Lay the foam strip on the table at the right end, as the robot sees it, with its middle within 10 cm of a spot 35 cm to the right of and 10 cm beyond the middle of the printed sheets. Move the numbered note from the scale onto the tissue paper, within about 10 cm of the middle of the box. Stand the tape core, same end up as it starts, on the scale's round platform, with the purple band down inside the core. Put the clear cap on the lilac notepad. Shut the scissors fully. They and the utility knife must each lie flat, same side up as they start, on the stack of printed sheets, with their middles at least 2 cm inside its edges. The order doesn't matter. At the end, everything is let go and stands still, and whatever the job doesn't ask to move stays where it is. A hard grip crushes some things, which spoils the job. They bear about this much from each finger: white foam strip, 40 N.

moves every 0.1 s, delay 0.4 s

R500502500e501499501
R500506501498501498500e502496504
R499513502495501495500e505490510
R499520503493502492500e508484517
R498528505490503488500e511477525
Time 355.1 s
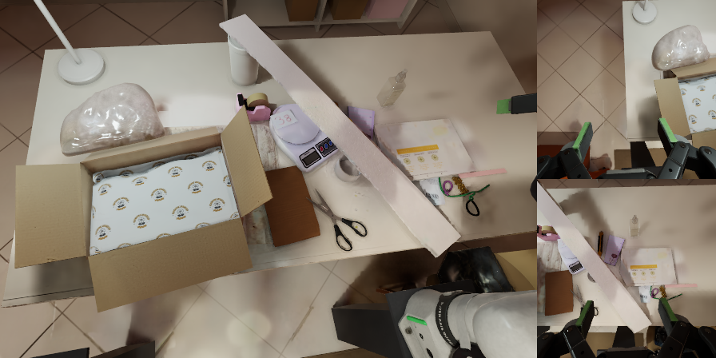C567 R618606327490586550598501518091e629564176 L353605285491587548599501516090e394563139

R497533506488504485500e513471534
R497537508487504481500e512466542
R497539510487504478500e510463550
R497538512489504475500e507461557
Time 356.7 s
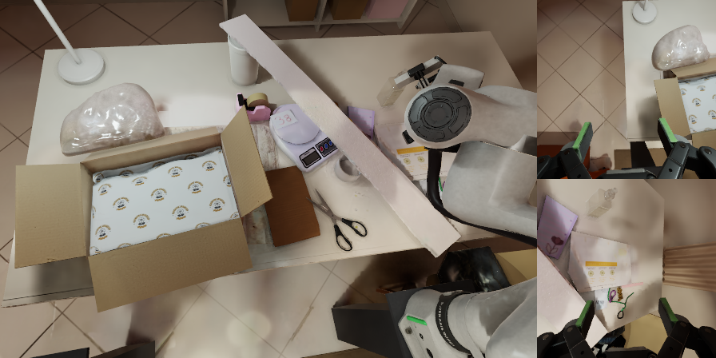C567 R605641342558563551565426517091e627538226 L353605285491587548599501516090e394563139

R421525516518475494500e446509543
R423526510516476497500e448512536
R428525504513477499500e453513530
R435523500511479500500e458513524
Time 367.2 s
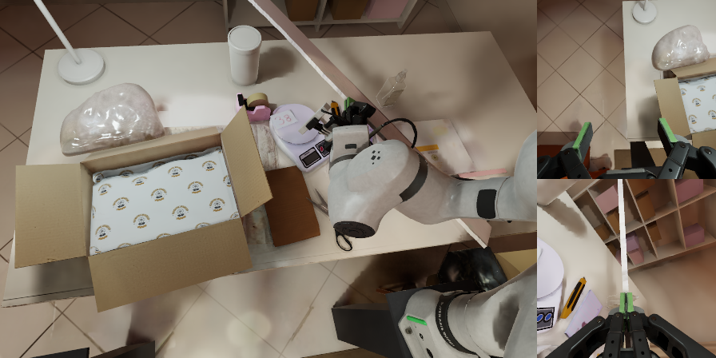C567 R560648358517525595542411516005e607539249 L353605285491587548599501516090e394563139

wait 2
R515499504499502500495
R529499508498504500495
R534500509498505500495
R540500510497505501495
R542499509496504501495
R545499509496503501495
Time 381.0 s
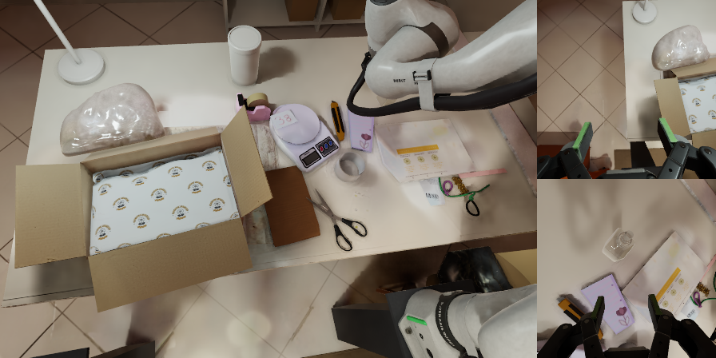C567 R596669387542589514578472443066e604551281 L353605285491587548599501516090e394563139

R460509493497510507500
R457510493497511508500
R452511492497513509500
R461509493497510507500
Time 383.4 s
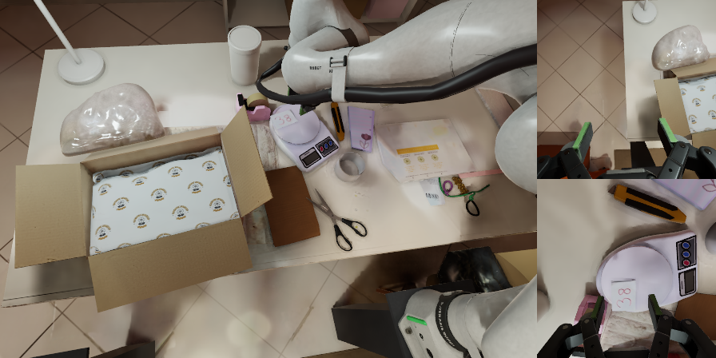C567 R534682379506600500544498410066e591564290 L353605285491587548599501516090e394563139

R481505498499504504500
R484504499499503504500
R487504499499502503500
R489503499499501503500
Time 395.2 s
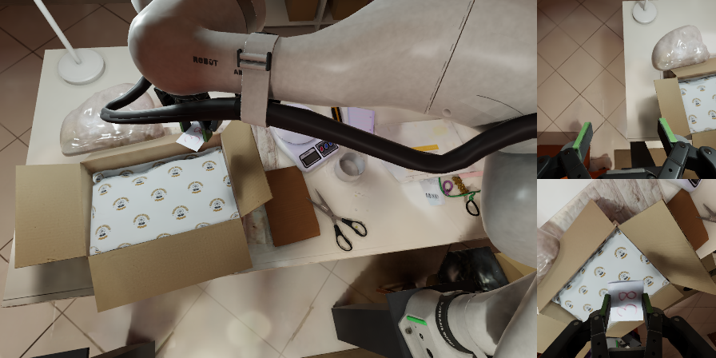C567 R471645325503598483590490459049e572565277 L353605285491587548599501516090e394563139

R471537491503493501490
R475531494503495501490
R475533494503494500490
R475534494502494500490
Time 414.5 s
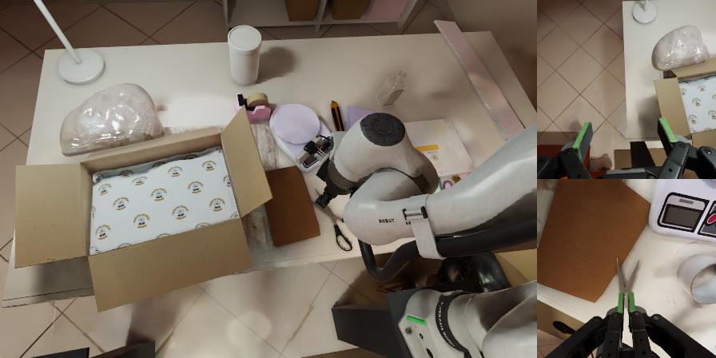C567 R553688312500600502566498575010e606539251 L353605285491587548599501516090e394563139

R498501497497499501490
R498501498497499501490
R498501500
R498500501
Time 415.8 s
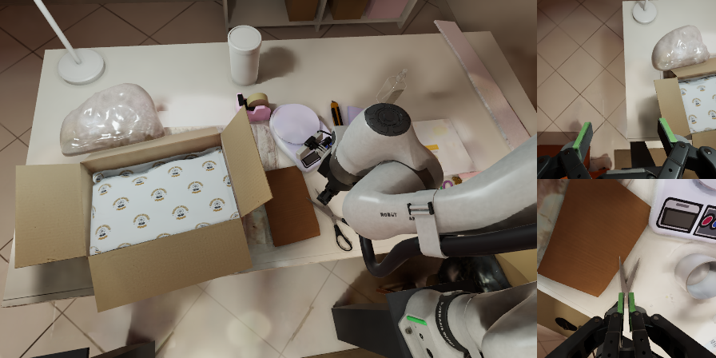C567 R553686311500600500566500576010e607539249 L353605285491587548599501516090e394563139

hold
hold
R508497513501502500490
R515494526501504500490
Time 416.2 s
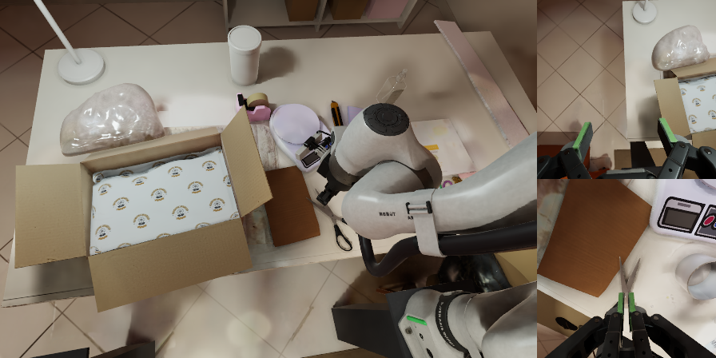C567 R553686311500600499566501575010e607539249 L353605285491587548599501516090e394563139

R514494525500504500490
R518495531500505499490
R520496534500505499490
R523497539500506499490
R519499531500504499490
R520501533500504498490
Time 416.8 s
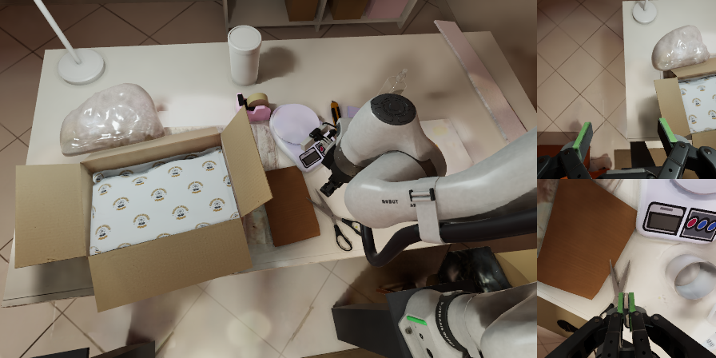C567 R557684319499600500570501572010e608539251 L353605285491587548599501516090e394563139

R521502535500504498490
R523502540500505498490
R519502532500503498490
R520504533500504498490
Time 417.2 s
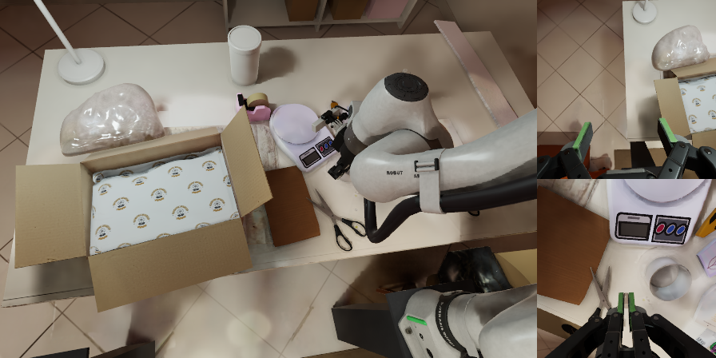C567 R561683327498600500574501567010e608539254 L353605285491587548599501516090e394563139

R521506535500505497490
R524507540500506497490
R520506532500504497490
R520507533499504498490
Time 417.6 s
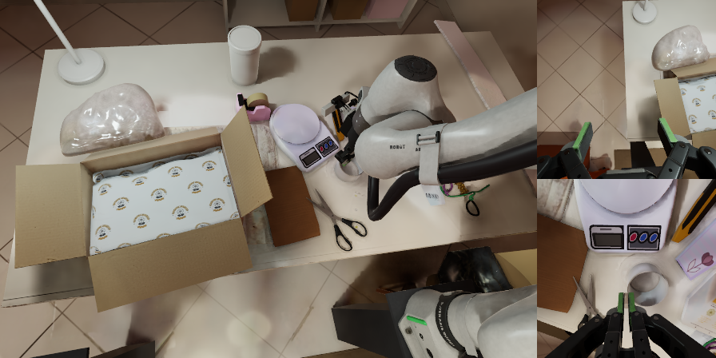C567 R567684337498600500578502563010e608541259 L353605285491587548599501516090e394563139

R521508535499505498490
R523509541500506498490
R519508532500504498490
R519509533500504498490
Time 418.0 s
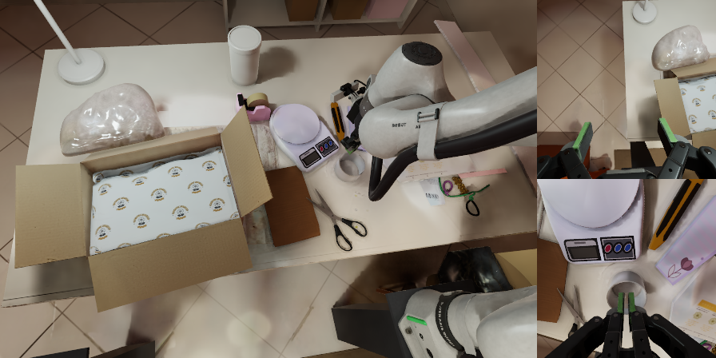C567 R573685348498600500582502557010e609543266 L353605285491587548599501516090e394563139

R520510535499504498490
R523510540500505498490
R519508532500504498490
R519511533500504498490
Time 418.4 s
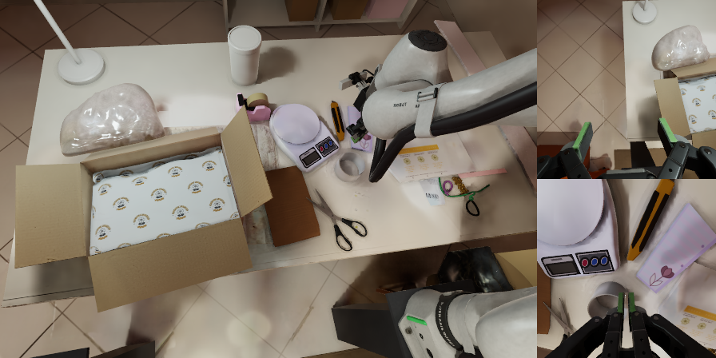C567 R578687357498600500585502552010e609546272 L353605285491587548599501516090e394563139

R518514533499505498490
R518515535499505498490
R516514531499505498490
R511517522500503498490
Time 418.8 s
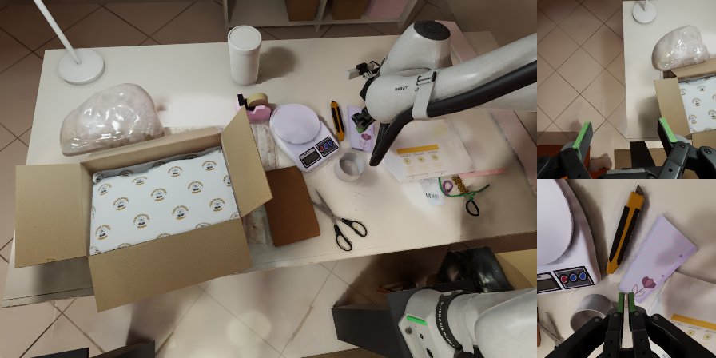C567 R584689367498600500588502547010e609550279 L353605285491587548599501516090e394563139

R506519514
R503519508
R502518507
R503515507
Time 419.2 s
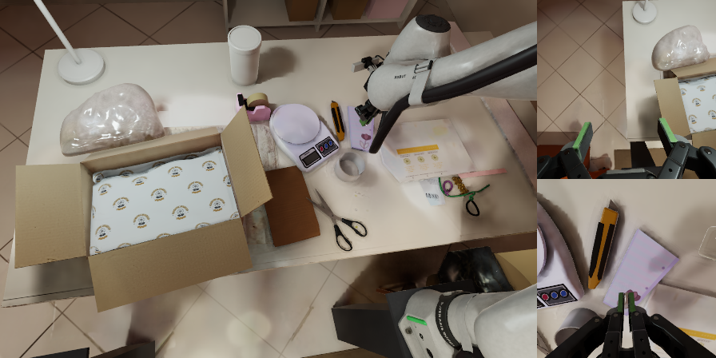C567 R589693375498600500590501543010e609554285 L353605285491587548599501516090e394563139

R503511508
R503509508
R503509507
R502510507
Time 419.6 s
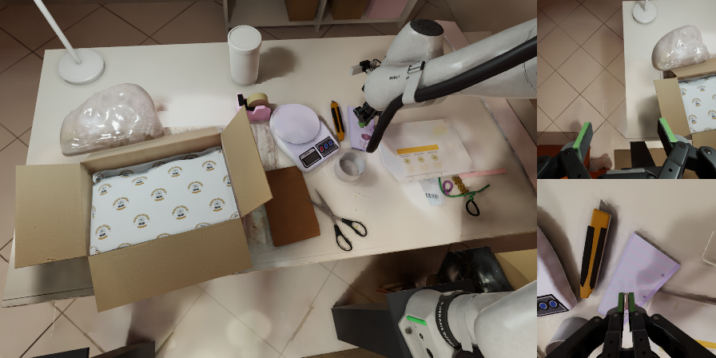C567 R589699376499600498590502543010e609557289 L353605285491587548599501516090e394563139

R502510506
R502507506
R502504506
R502502506
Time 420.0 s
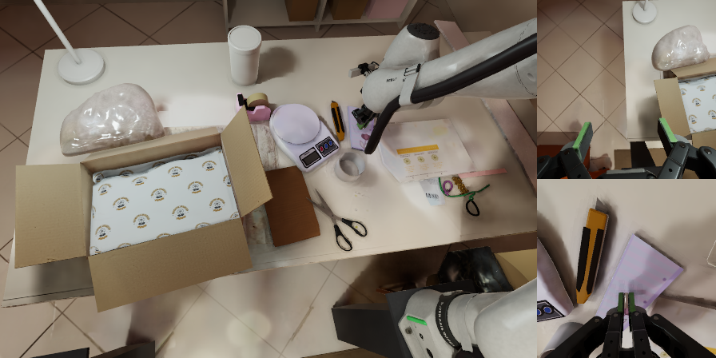C567 R589701376499600498590502543010e609558291 L353605285491587548599501516090e394563139

R502501506
R502501505
R502501503
R502501501
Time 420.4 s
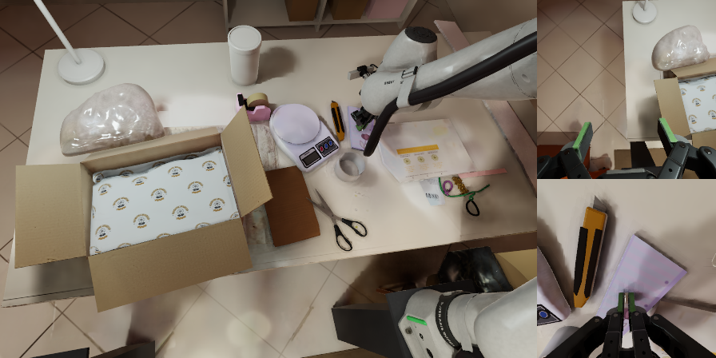C567 R589703377499600498590502543010e609559292 L353605285491587548599501516090e394563139

hold
hold
hold
hold
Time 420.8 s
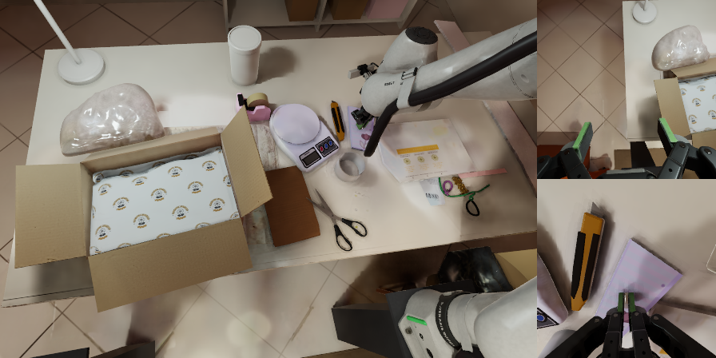C567 R590703378499600500590501543010e608560292 L353605285491587548599501516090e394563139

hold
hold
hold
hold
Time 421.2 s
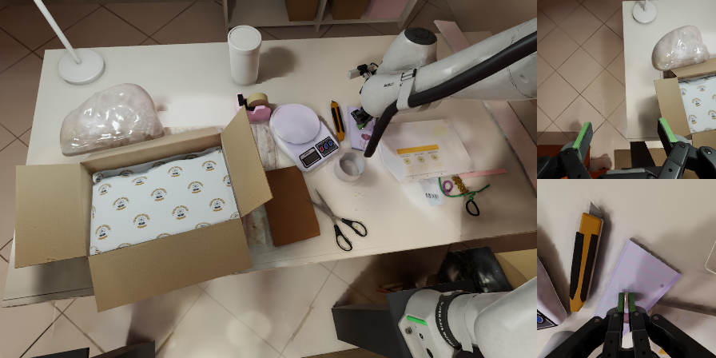C567 R590703378500600500590500543010e608560292 L353605285491587548599501516090e394563139

R500500499499500500516
R500500499499500500516
R500500499499500500516
R500500499499500500507
hold
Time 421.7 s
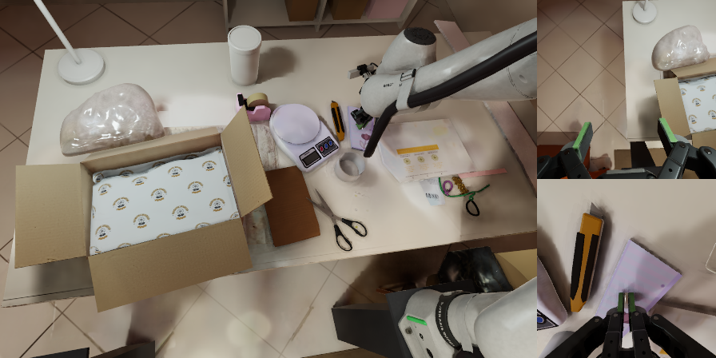C567 R590703378500600500590500543015e608560292 L353605285491587548599501516090e394563139

hold
hold
hold
hold
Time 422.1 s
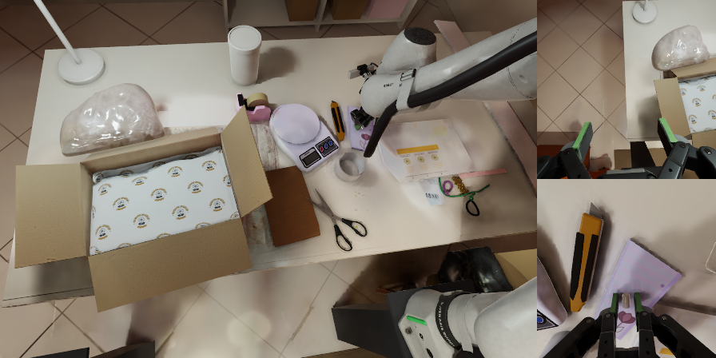C567 R590703378500600500590500543026e608560292 L353605285491587548599501516090e394563139

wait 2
R499483501
R497468502
R487460504500506500500
R478456506501512500500
R470467506501516500522
R468479505501517500522
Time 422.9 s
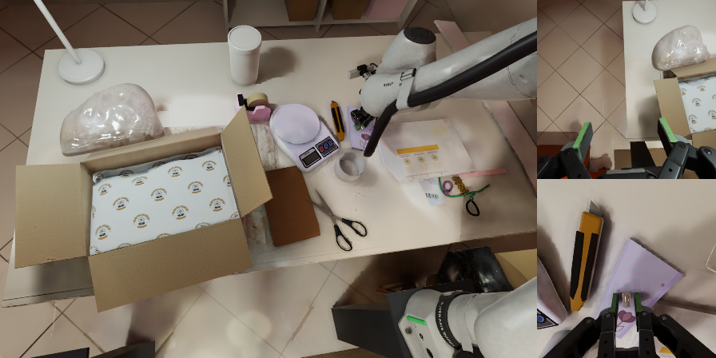C567 R590702378500600499590500543026e608559291 L353605285491587548599501516090e394563139

R472490504500516500518
R480496504500513500509
R485499505500511501500
R488501506500509501500
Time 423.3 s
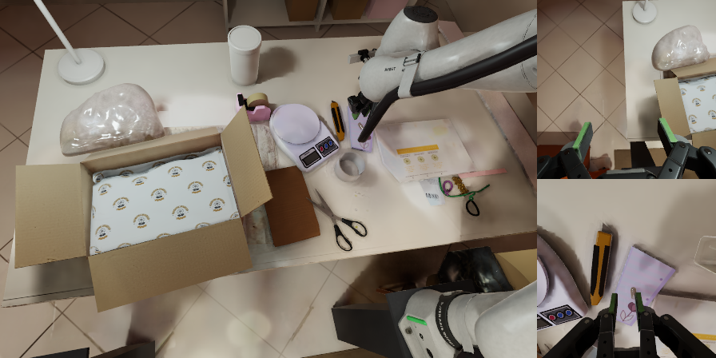C567 R582691381500600500595500530039e607557288 L353605285491587548599501516090e394563139

R489502506499508501500
R489502505499507501500
R488502505499507501500
R488502505499507501500
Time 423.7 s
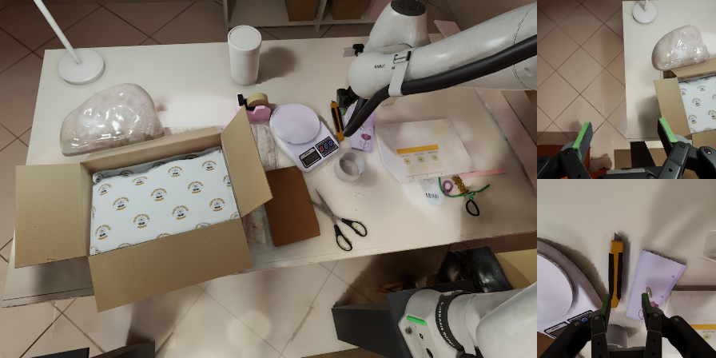C567 R577690382501600501598499519048e604557288 L353605285491587548599501516090e394563139

R488501504500506501500
R491501503500505501500
R493501502499503501500
R496501502
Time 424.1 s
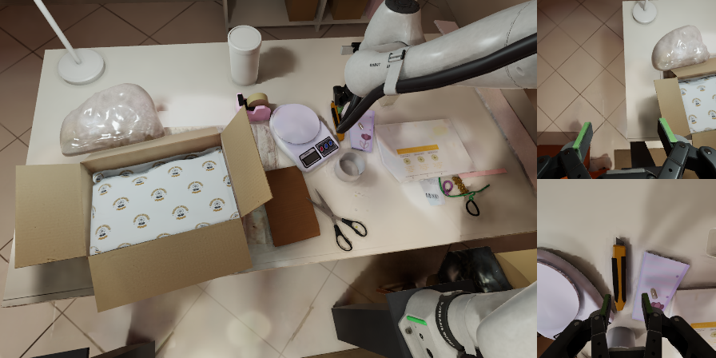C567 R574690383501600500599499513048e603558289 L353605285491587548599501516090e394563139

R497501501
R497501501
R497501501
R497501500
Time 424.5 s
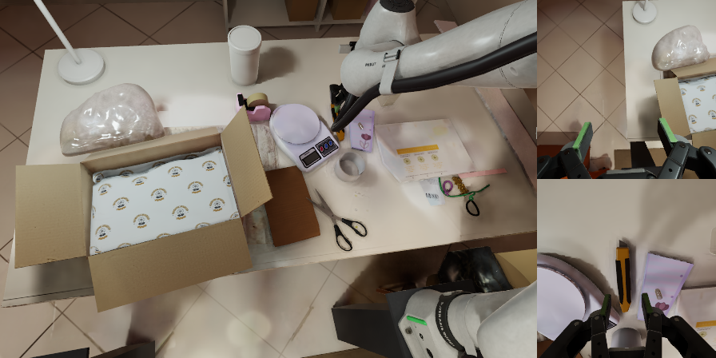C567 R573690383501600500599499510048e602559289 L353605285491587548599501516090e394563139

R497501500
hold
hold
hold
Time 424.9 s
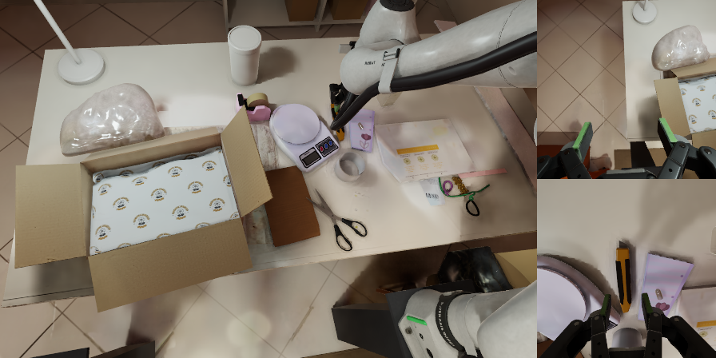C567 R572690384501600500600499509048e602559290 L353605285491587548599501516090e394563139

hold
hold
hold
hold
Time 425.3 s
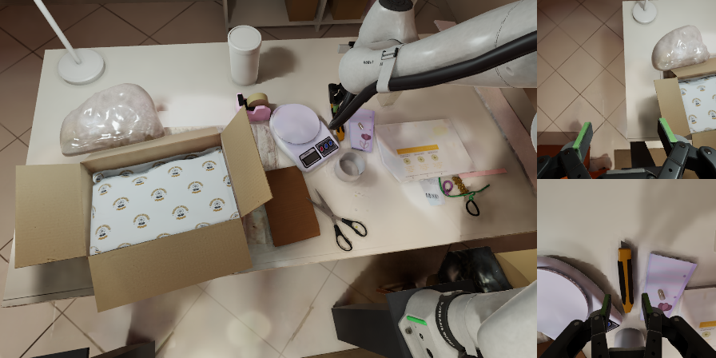C567 R572690384500600499600500508048e601560290 L353605285491587548599501516090e394563139

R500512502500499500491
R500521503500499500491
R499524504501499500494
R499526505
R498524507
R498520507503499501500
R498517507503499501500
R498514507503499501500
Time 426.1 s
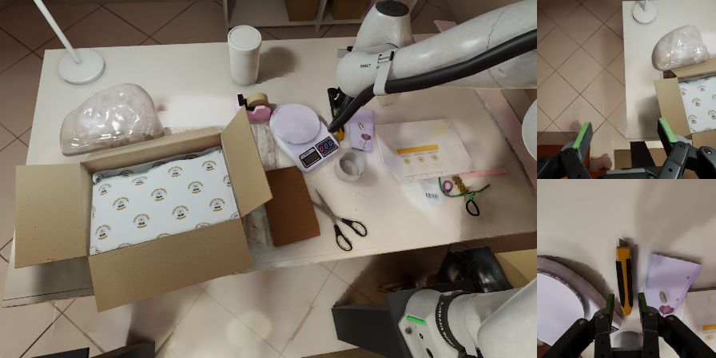C567 R572696383501600498600499509039e601562292 L353605285491587548599501516090e394563139

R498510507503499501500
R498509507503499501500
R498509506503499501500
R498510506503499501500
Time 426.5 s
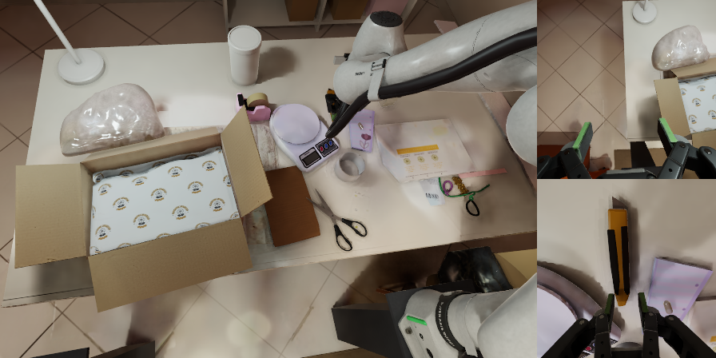C567 R572701383501600497600499509039e600564294 L353605285491587548599501516090e394563139

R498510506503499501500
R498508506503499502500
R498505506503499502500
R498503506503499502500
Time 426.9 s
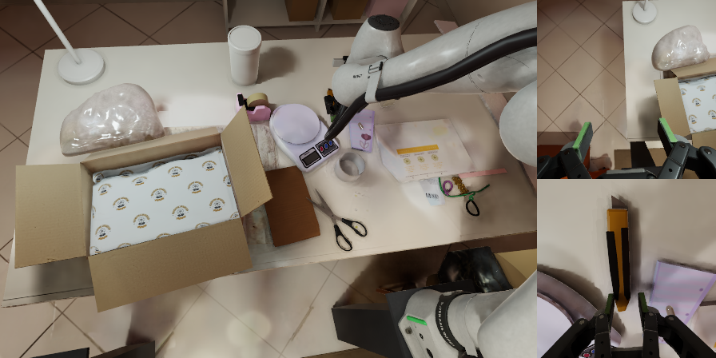C567 R572704383501600497600499509039e599566296 L353605285491587548599501516090e394563139

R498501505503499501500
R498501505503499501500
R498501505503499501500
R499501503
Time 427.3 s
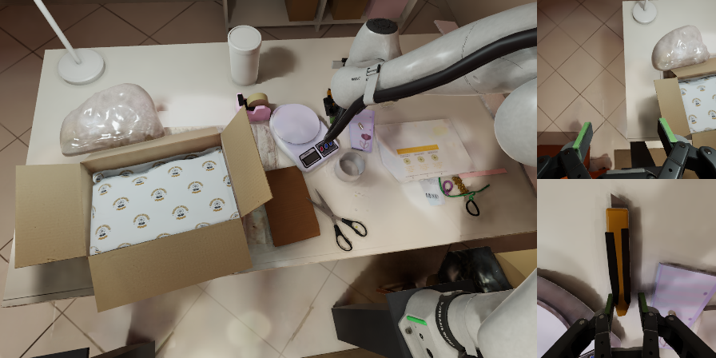C567 R572705383501600497600499509039e599567296 L353605285491587548599501516090e394563139

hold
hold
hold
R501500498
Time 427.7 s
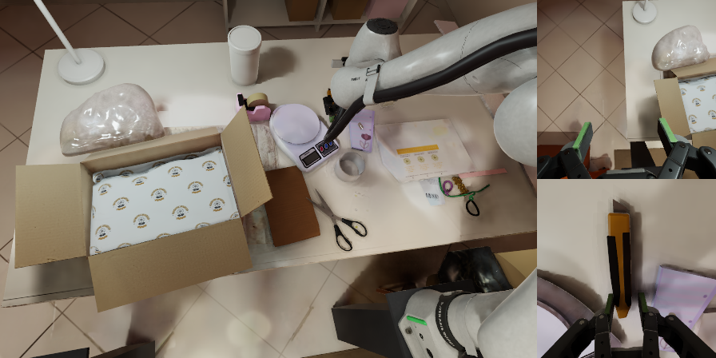C567 R572705385501600499600499509039e599567297 L353605285491587548599501516090e394563139

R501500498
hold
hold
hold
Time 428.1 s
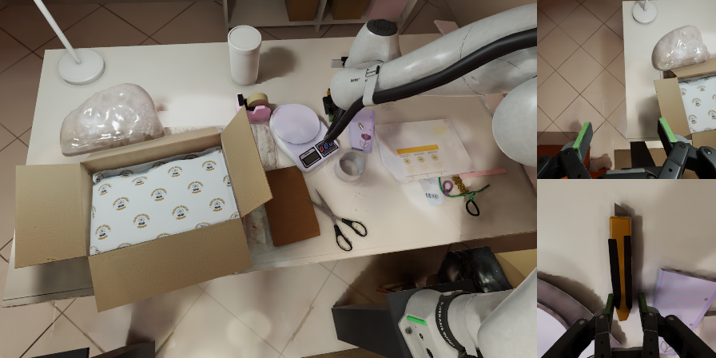C567 R571706385500600500600500510039e599567297 L353605285491587548599501516090e394563139

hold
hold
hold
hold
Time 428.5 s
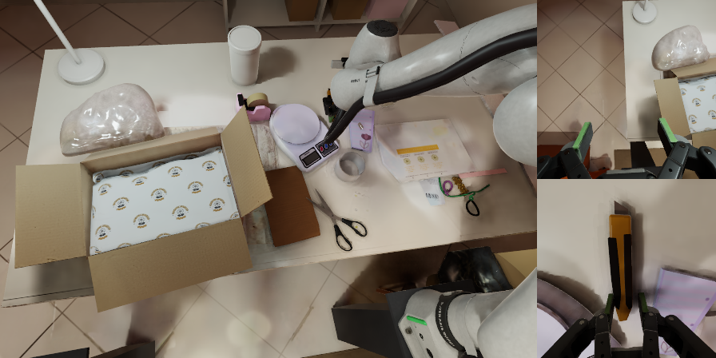C567 R572706385500600500600500510039e599567297 L353605285491587548599501516090e394563139

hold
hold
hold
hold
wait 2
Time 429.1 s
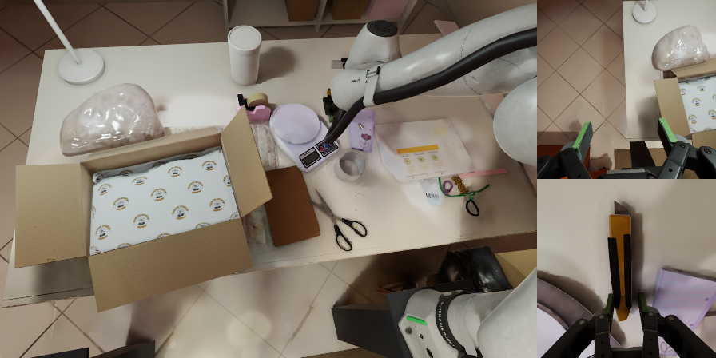C567 R572706385500600500599500510039e599567297 L353605285491587548599501516090e394563139

R497496506500502500500
R494494513500504500500
R494495519500504500500
R494497521499503500500
R496501520498503500500
R497505518497503500500
R497508514497502500500
R496510513497502499500
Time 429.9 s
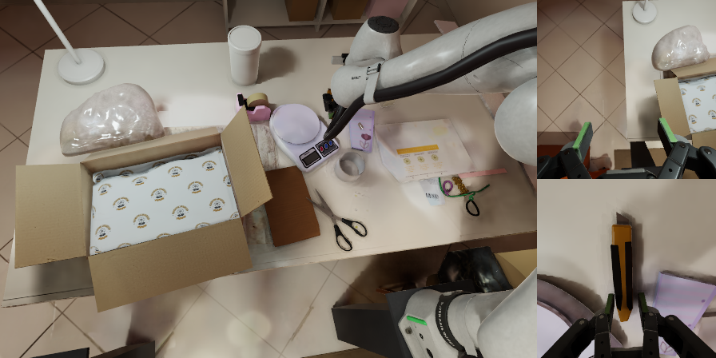C567 R571703388500600502600500509039e599567297 L353605285491587548599501516090e394563139

R495511512497502499500
R495512513497502499500
R495512513497502499500
R496511511497502499500
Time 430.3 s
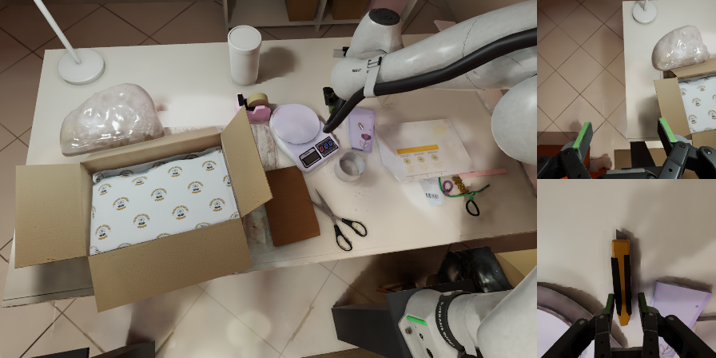C567 R571702392499600503600500508039e600569298 L353605285491587548599501516090e394563139

R497510509497502499500
R497508506497502499500
R498507505497501499500
R498507504497501500500
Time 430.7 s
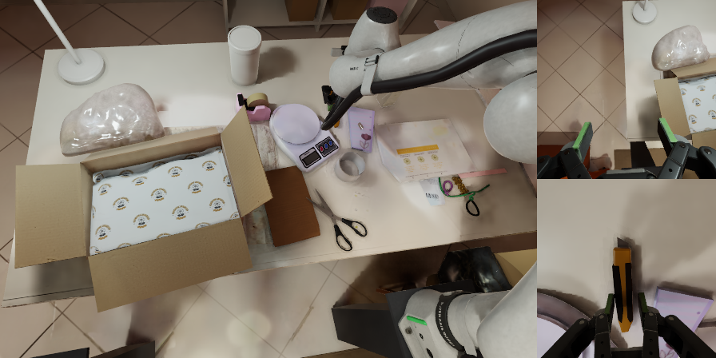C567 R570704394499600502600500508039e599571299 L353605285491587548599501516090e394563139

R498507503497501500500
R497506504
R497504504
R497502503
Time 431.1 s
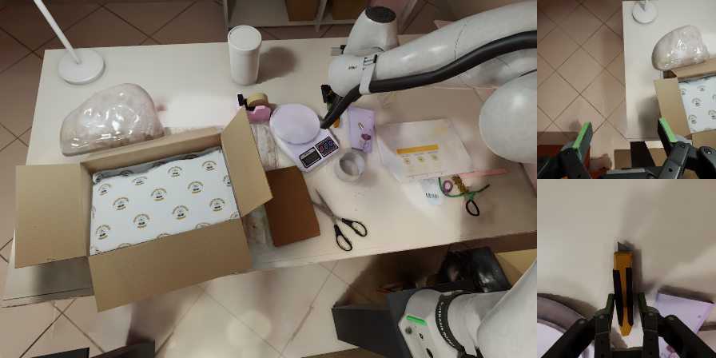C567 R570704395500600502600500508039e599572300 L353605285491587548599501516090e394563139

R498500501
hold
R499498498
R499498498
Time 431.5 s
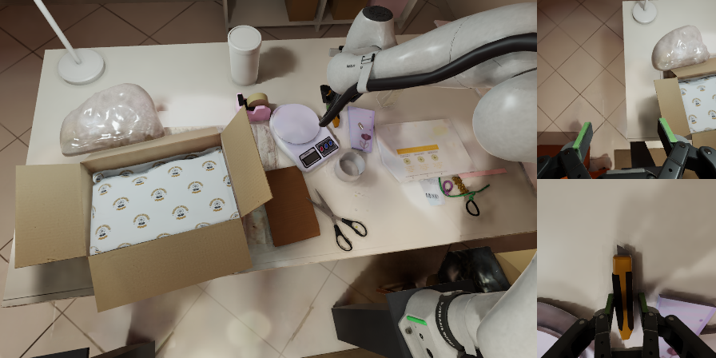C567 R570706396500600500600500508039e599574302 L353605285491587548599501516090e394563139

R500499498
R500499498
R500499498
R500499498
R500499498
R500499498
R501499498
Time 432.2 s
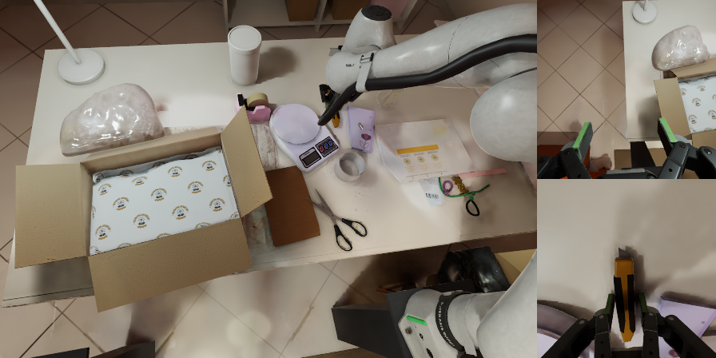C567 R570706396500600500600500507039e599575302 L353605285491587548599501516090e394563139

R501499498
R501499498
R501499498
R501499498
R500498499
R500498499
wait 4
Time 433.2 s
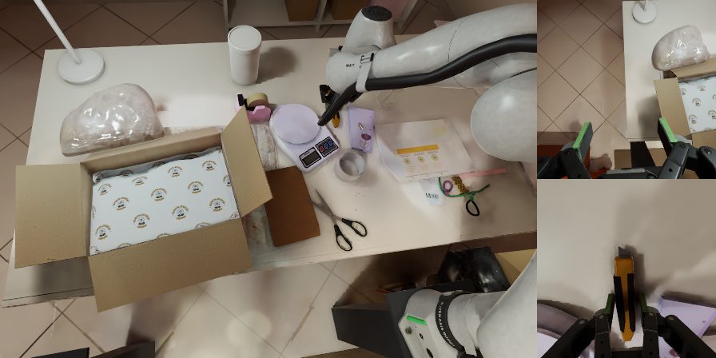C567 R570706396500600499600500507039e599574302 L353605285491587548599501516090e394563139

hold
hold
R500500501501500500461
R500500501501500500461
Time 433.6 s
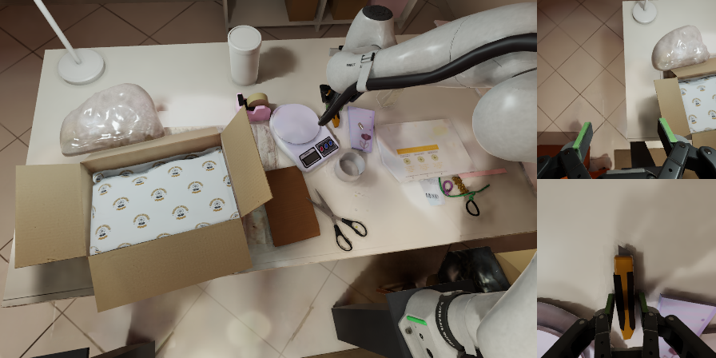C567 R570706395500600499600500507039e599574302 L353605285491587548599501516090e394563139

R500500501501500500465
R500501501501500500473
R500501502501500500473
R500501502501500500473
hold
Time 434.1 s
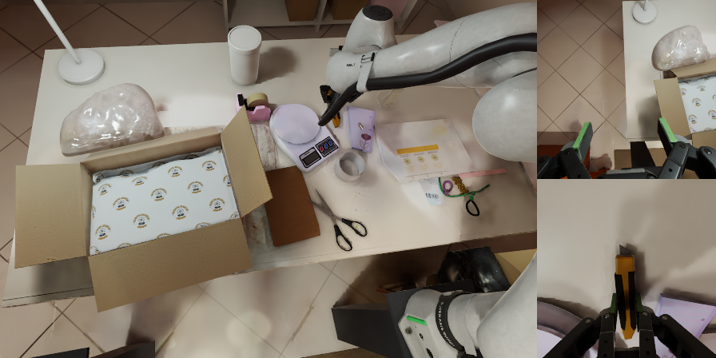C567 R570706395500600499600500507027e599574302 L353605285491587548599501516090e394563139

hold
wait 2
R500484501
R500467500
R500450500
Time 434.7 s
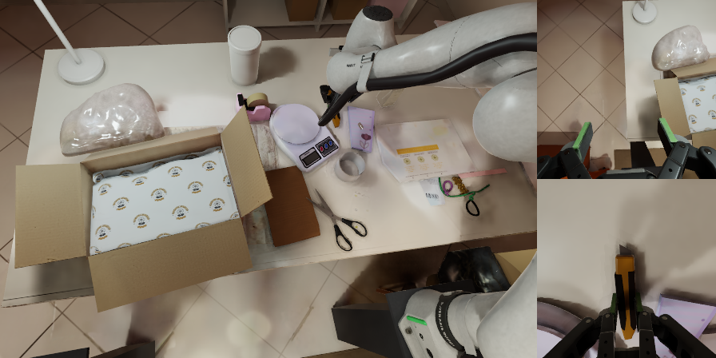C567 R570705396499600500600501507027e599573301 L353605285491587548599501516090e394563139

R501438497
R503451493497500498490
R503470491497500498490
R504488490496500498490
R504499491496500498490
